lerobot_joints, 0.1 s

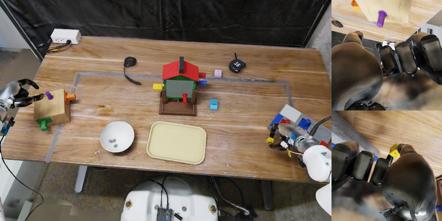R joints -100 -53 23 -130 -31 -24 24, 414 -373 77, 16 31 -94, -90 44 0, 18, tips 7 -144 240, 6 -170 241, 13 -139 144, 30 -147 140, 45 -146 122. L joints 70 31 -34 -96 26 -3 -31, 542 537 167, 51 -45 -73, 68 73 4, 34, tips -41 137 239, -41 180 239, -17 145 149, 0 151 138, 18 158 128. Camera 38 19 900, 52 2 -86, 4 -100 0
{"right_j1.pos": -99.8, "right_j2.pos": -52.6, "right_j3.pos": 22.6, "right_j4.pos": -130.5, "right_j5.pos": -30.9, "right_j6.pos": -23.8, "right_j7.pos": 24.0, "right_grip.pos": 19, "right_thumb_x.pos": 6.5, "right_thumb_y.pos": -143.8, "right_thumb_z.pos": 240.2, "right_index_x.pos": 5.5, "right_index_y.pos": -170.1, "right_index_z.pos": 240.7, "right_middle_x.pos": 12.8, "right_middle_y.pos": -139.4, "right_middle_z.pos": 143.8, "right_ring_x.pos": 29.7, "right_ring_y.pos": -146.8, "right_ring_z.pos": 139.5, "right_little_x.pos": 45.4, "right_little_y.pos": -145.9, "right_little_z.pos": 122.3, "left_j1.pos": 69.9, "left_j2.pos": 31.4, "left_j3.pos": -34.2, "left_j4.pos": -95.8, "left_j5.pos": 26.1, "left_j6.pos": -3.0, "left_j7.pos": -30.5, "left_grip.pos": 36, "left_thumb_x.pos": -41.1, "left_thumb_y.pos": 136.7, "left_thumb_z.pos": 239.0, "left_index_x.pos": -41.0, "left_index_y.pos": 179.6, "left_index_z.pos": 238.8, "left_middle_x.pos": -16.8, "left_middle_y.pos": 145.1, "left_middle_z.pos": 148.8, "left_ring_x.pos": -0.3, "left_ring_y.pos": 151.4, "left_ring_z.pos": 137.6, "left_little_x.pos": 18.2, "left_little_y.pos": 157.9, "left_little_z.pos": 127.7}

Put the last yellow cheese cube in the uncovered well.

{"right_j1.pos": -100.7, "right_j2.pos": -52.4, "right_j3.pos": 26.4, "right_j4.pos": -126.5, "right_j5.pos": -29.1, "right_j6.pos": -21.1, "right_j7.pos": 23.6, "right_grip.pos": 17, "right_thumb_x.pos": 6.2, "right_thumb_y.pos": -143.0, "right_thumb_z.pos": 240.6, "right_index_x.pos": 5.3, "right_index_y.pos": -171.0, "right_index_z.pos": 241.1, "right_middle_x.pos": 12.8, "right_middle_y.pos": -139.4, "right_middle_z.pos": 143.8, "right_ring_x.pos": 29.6, "right_ring_y.pos": -146.9, "right_ring_z.pos": 139.5, "right_little_x.pos": 45.3, "right_little_y.pos": -146.0, "right_little_z.pos": 122.2, "left_j1.pos": 69.9, "left_j2.pos": 31.4, "left_j3.pos": -34.2, "left_j4.pos": -95.8, "left_j5.pos": 26.1, "left_j6.pos": -3.0, "left_j7.pos": -30.5, "left_grip.pos": 38, "left_thumb_x.pos": -41.0, "left_thumb_y.pos": 137.0, "left_thumb_z.pos": 239.0, "left_index_x.pos": -40.8, "left_index_y.pos": 179.2, "left_index_z.pos": 238.7, "left_middle_x.pos": -16.8, "left_middle_y.pos": 145.1, "left_middle_z.pos": 148.8, "left_ring_x.pos": -0.3, "left_ring_y.pos": 151.4, "left_ring_z.pos": 137.6, "left_little_x.pos": 18.1, "left_little_y.pos": 158.0, "left_little_z.pos": 127.6}
